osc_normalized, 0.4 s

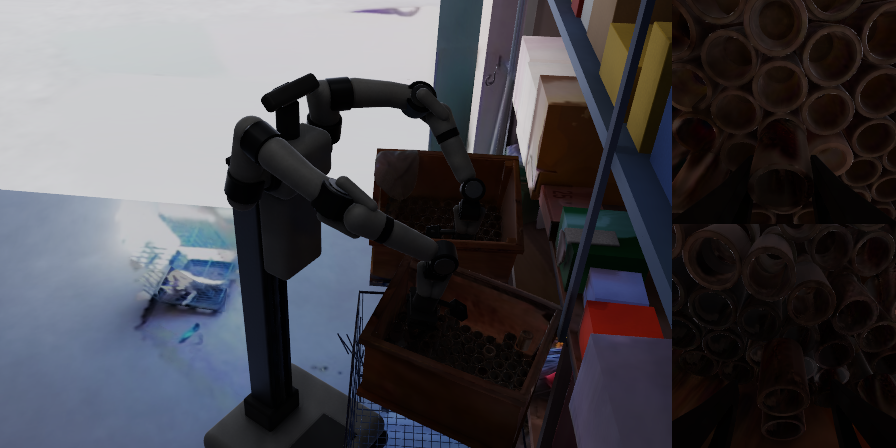R 456 -35 939, -25 0 -97, 56 -81 -15, 57. L 376 351 914, -25 37 -89, -45 78 45, 33. Base. Camera 1076 -1150 2114, -51 65 -56, 79 61 0

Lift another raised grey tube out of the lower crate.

[-0.010, 0.015, -0.038, 0.004, 0.004, 0.001, -0.28, -0.007, 0.001, -0.022, -0.004, 0.000, 0.002, 0.02, 0.000, 0.000, 0.000]
